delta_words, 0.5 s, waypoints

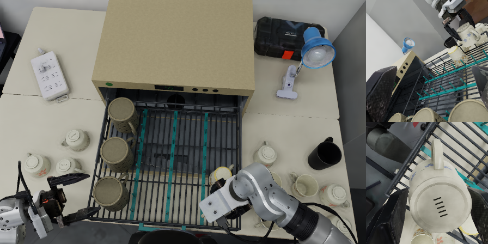R 91 754 109, -28 95 -14, -53 -3 85, 59. L -201 660 117, 98 -3 21, 18 66 -73, 77. Camera 958, 0 92 40, 100 0 0

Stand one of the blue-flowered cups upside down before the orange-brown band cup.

R right 10 down 8 near 3 ccw 1 tipright 3 close 20 L right 0 tipaway 0 close 1
